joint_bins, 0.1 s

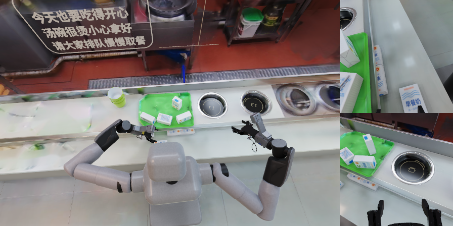R joints -64 45 105 -123 48 60 72, 254 -418 357, 73 34 -59, 40 -92 -3, 70. L joints -76 70 89 -118 -37 14 -53, 322 81 147, -2 -68 -73, -97 20 -16, 70. Camera -118 5 1322, 46 -3 -89, -10 -99 -2

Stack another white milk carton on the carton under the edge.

128 128 128 128 128 128 128 255 118 105 126 152 133 136 108 255
